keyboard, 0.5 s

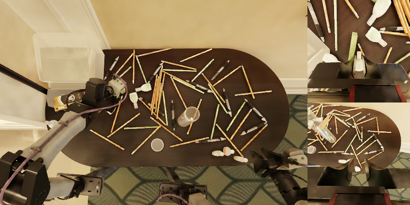R 386 653 -22, -18 44 88, 98 1 19, 37. L -179 784 202, 37 80 47, 78 1 -63, 22. Camera 822, 0 97 24, 100 0 0

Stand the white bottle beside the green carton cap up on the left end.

L> a1 w1
